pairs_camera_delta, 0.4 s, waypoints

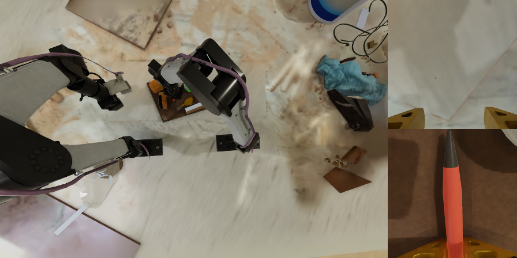R -105 -188 653, -4 7 100, 92 39 1, 9. L -348 -129 516, -3 4 100, 57 82 -2, 42. Camera 674, 4 -4 -100

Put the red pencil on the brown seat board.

R: position x=+0 y=+1 z=+1 rotation rx=+0.1 ry=-0.2 rz=-0.4 grip=+14 | L: position x=+0 y=+0 z=+0 rotation rx=-0.1 ry=+0.0 rz=+0.1 grip=-1
